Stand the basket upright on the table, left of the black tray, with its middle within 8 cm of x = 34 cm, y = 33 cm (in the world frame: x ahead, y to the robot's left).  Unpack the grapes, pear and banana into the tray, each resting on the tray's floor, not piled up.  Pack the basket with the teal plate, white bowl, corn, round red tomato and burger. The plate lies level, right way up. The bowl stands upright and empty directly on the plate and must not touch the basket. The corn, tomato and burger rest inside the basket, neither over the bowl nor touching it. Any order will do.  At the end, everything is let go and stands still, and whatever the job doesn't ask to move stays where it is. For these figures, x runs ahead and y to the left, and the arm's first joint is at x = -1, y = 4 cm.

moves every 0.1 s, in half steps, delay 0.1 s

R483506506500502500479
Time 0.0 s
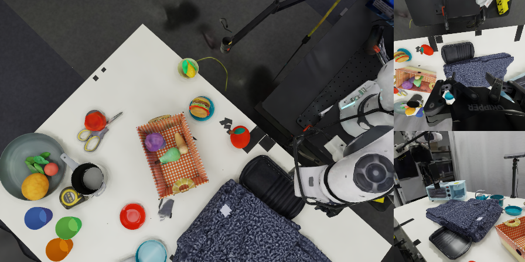C582 R580729235498599484565490424088e670630318

R464514511502504499479
R432524523504508499482
R400534530504510499492
R366544540506512498500
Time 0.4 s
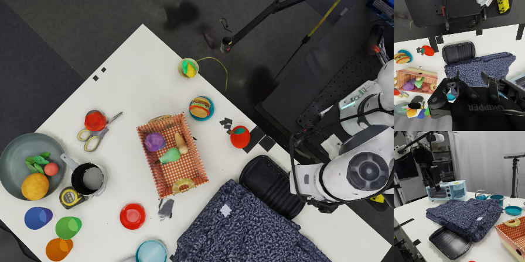C582 R577731236498599485562489423067e667629316

R342552546508512499500
R327558550510512498500
R320562550512512498500
R317564547512514498500
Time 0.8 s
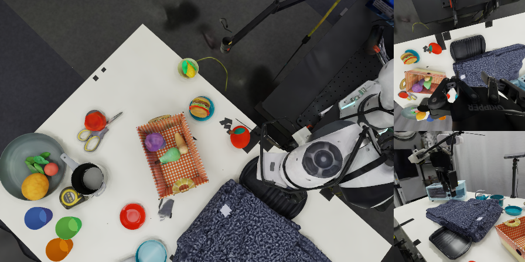C582 R561737243498599486557490418068e657627308

R316564545510514498500
R316566543509514497500
R318566543508514497500
R316566543508514497500
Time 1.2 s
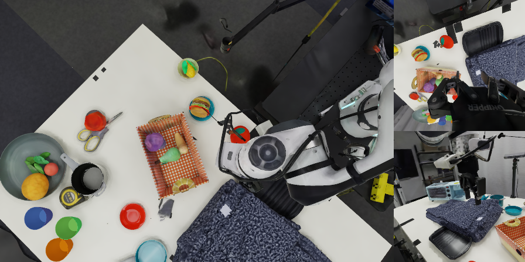C582 R538745251499600492550494413068e639628295

R316566543508514497500
R318564543508514497500
R322564543508514497500
R338558540507512495500
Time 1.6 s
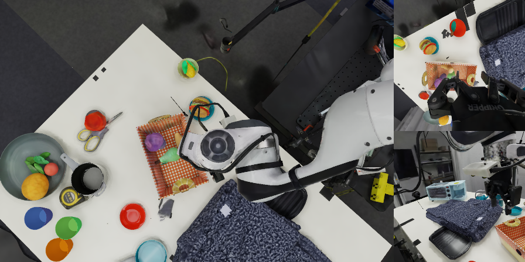C582 R511755259498600496540497409068e618637282

R351554535506512494500
R377542525504508494500
R398534518502506495500
R432520507
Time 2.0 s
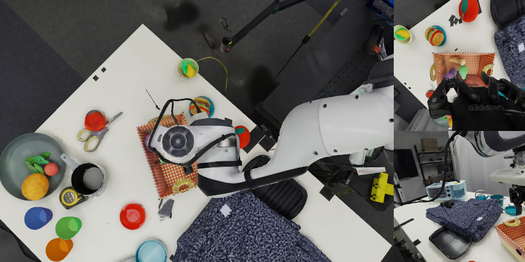C582 R492763266499600500534501406068e602648277

R458508500
R477500496
R487496494
R494496496
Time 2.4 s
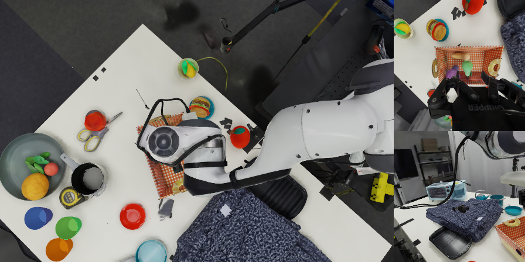C582 R486765267499600501533502406068e597654276

R495496498
R497498497
R497498497
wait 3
R496500499
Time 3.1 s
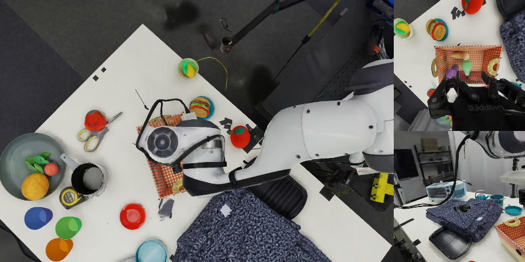C582 R486765266499600501533501406068e597654276

R496500501
R497502503
hold
hold
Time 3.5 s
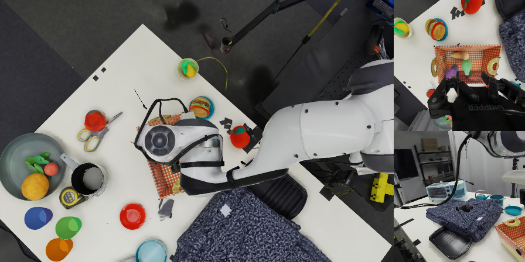C582 R485765266500600500533500406068e596655276

hold
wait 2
R495516498500506500500
R488536496500510500500
R486560497501512502500
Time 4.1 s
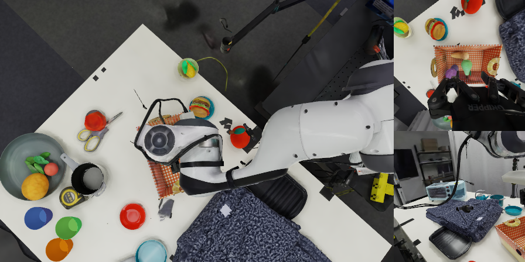C582 R485766266501600499533499406068e595656275

R482580498503512501500
R482588498503512503500
R480590499502510506500
R482574496500508506500
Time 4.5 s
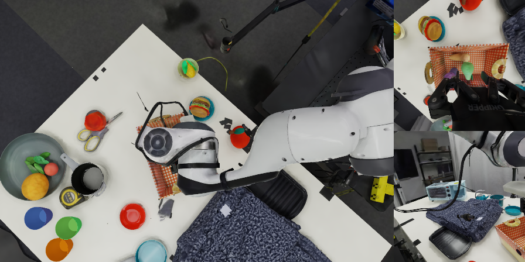C582 R485776266503600500530499405068e592660274

R483558495500506506500
R485542493500504506500
R485532493498504507500
R486530490498504507500
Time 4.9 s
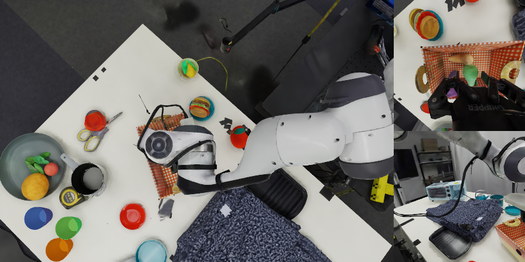C582 R484785267503600501529500404068e589665273

R487530492498504507500
R494522494498504505500
R500512494498504505500
R498504494498504505500
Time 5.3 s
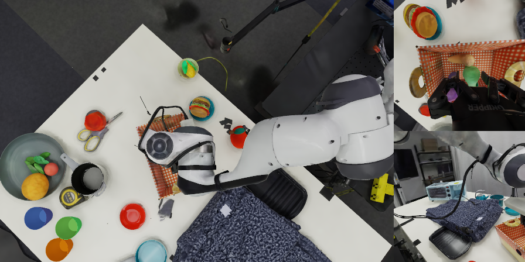C582 R484789267503600501529500404068e588667272

R497500492498504507500
R497500492498504507460
R497500492498504507460
R500500494498504505460
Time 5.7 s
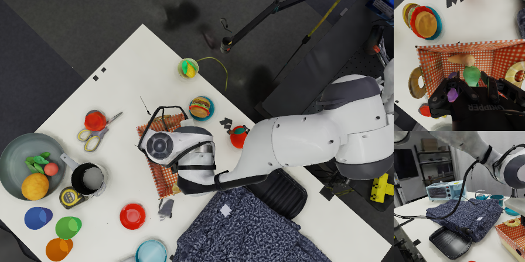C582 R484789267502600501529500404060e588667272

R500500494498504505460
R500500494498504505460
R500500494498504505463
R500500494498504505472
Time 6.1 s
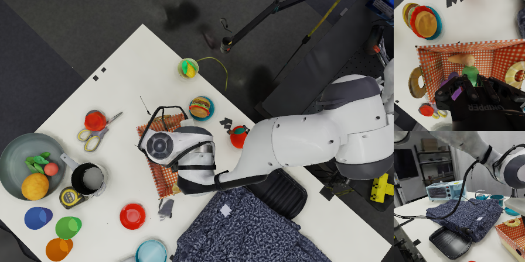C582 R484789267502600501529500404027e588667272

R500500494498504505474
R502500495498504505474
R505500496499504503474
R508498497
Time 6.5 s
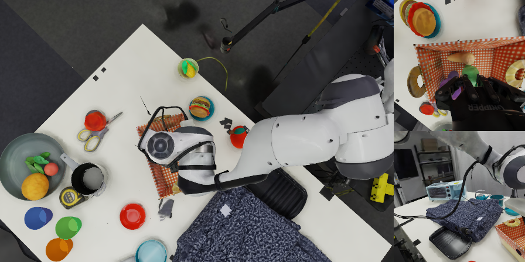C582 R483789266500600500528500404026e588667273

R508498499
R508498499
R508498499
R508496499
R508496499
R508496499
R508496499
R508496499
R508496499
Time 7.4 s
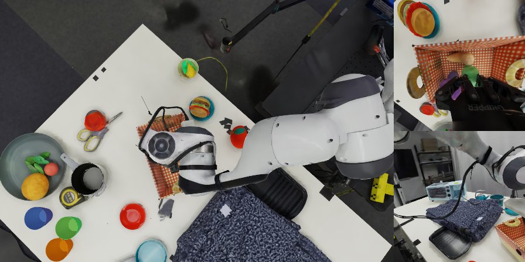C582 R483789266500600500527500404026e588667273

R506498500
R503498503
hold
R499500504
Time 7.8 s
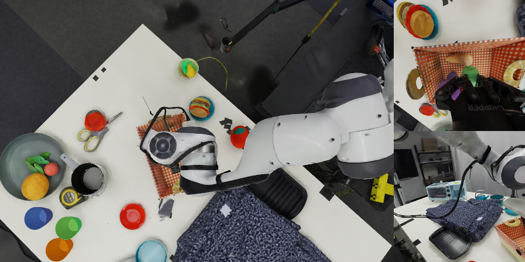C582 R484789265500600500527499404026e588666273

R498500505
R497500503
R497500503
R497500503
R497498503
R497498503
R497498503
R497498503
R497498503
R497500503
R497500503
R497500503
R497500503
R497500503
R497500503
R497480503
R497460503
R499428503
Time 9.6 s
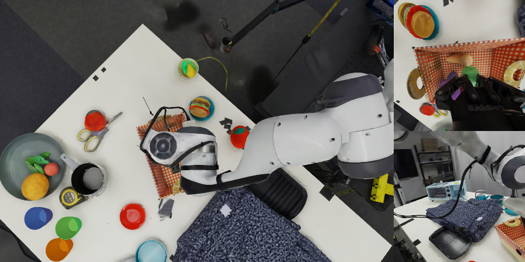C582 R484788266500600500527500404026e589665273

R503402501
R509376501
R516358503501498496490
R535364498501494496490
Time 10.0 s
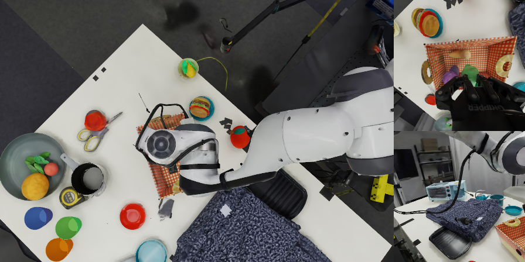C582 R482778265498600500527501404026e591661274

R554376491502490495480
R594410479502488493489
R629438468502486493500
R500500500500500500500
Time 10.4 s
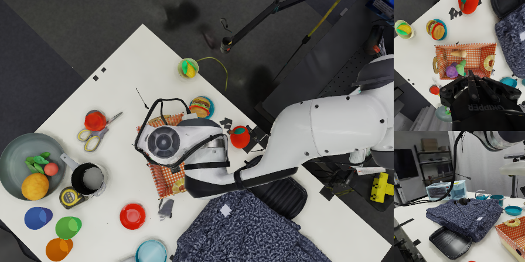C582 R487757263497600500532501405000e599651277

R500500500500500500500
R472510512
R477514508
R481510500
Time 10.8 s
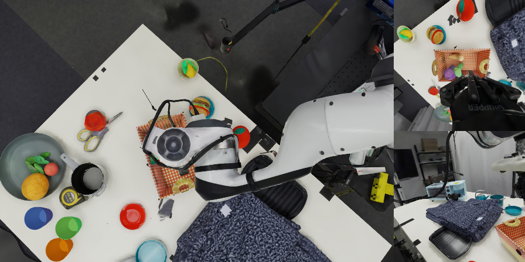C582 R491755263498600500532500405000e604647278

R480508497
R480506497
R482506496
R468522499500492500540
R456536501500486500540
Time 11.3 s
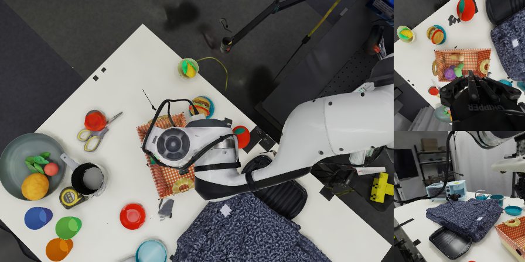C582 R491755263498600500532501405001e603647278

R438558505500476500540
R426576508499468498540
R417586505499464498540
R411592502497464497533
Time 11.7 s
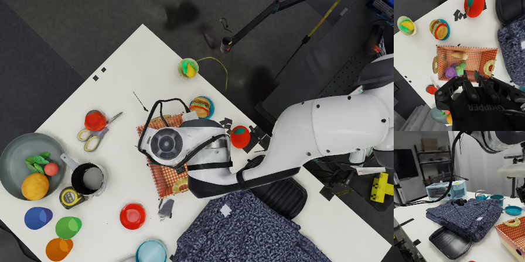C582 R486761265498600502541502409033e598652277

R415584499497466497524
R421576494495468498515
R441552490495478498507
R460532485495484498500
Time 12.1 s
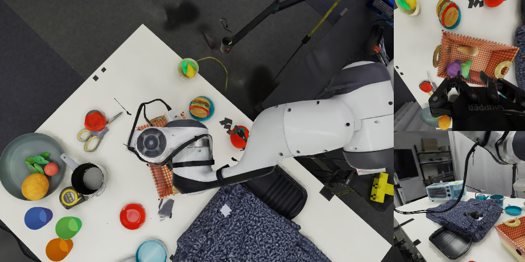C582 R478771268498600503553503415062e590661277

R476516481494490496500
R486508479494492496500
R491506482494494496500
R495508485494496494500
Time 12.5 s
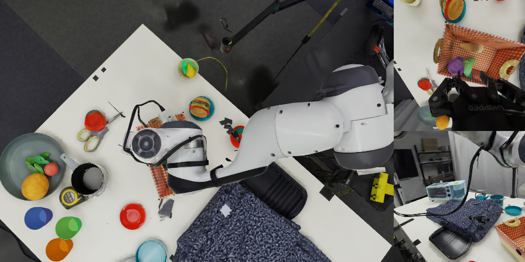C582 R474774268497600503557504418062e587666277

R495510487494496494500
R497510486494496494500
R497510486494496494500
R497510486494496494500
R497510486494494494500
R497510486494494494500
R497512486494496494500
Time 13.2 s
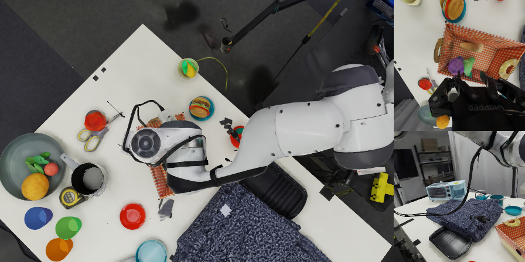C582 R473773268497600502557504418062e587666277

R497512486494496494500
R497512486494496494500
R497510486494496494500
R497510486494496494500
R496510484494496494500
R498510484494496494500
R498512484496496495500
R497512486496496495500
R497512486496496495500
R497512486496496495500
R497512486496496495500
R497512486496496495500
R498510488496496495500
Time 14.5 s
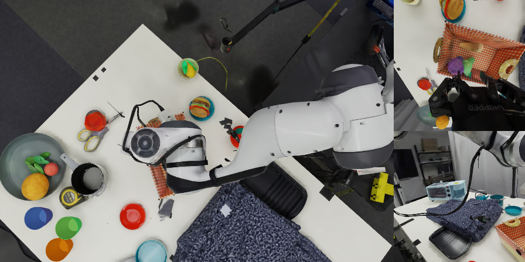C582 R473774267498600502557503418062e587666277

R497506492
R497502497
hold
hold
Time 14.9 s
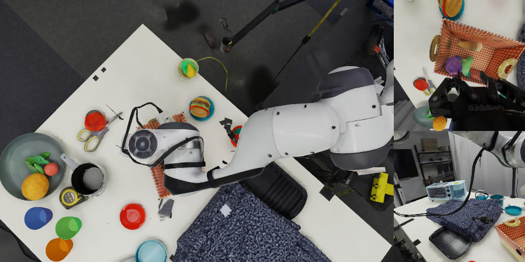C582 R473775266499600500558501419062e586668277

R499498503
R499498504
R499500504
R500500506
